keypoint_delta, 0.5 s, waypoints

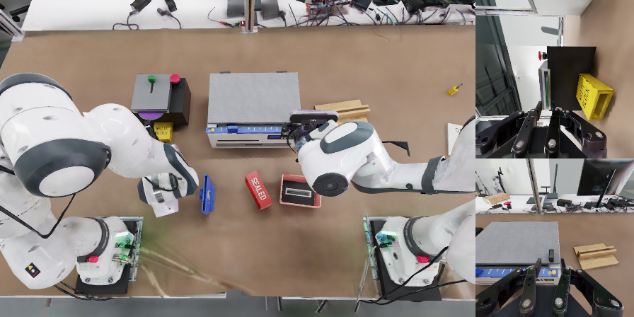R 187 726 373, 1 65 76, 100 0 -1, 44. L -359 827 416, -29 0 96, 0 100 0, 23. Camera 938, -2 95 32, 100 2 0

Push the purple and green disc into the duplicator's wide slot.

R500500500496500500505500500 L496496498490495497490504497
